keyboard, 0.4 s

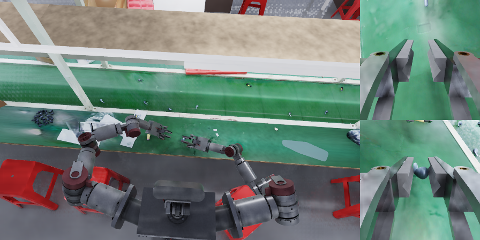R 37 1318 598, -74 50 44, 32 -33 89, 18. L -63 1300 623, 57 81 13, -26 33 -91, 18. Camera 1375, 1 87 49, 100 -1 0

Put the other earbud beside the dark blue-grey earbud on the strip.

R> a2 r2 s1 x14 L> d37 f7 s17 i1 e4 l1 x1
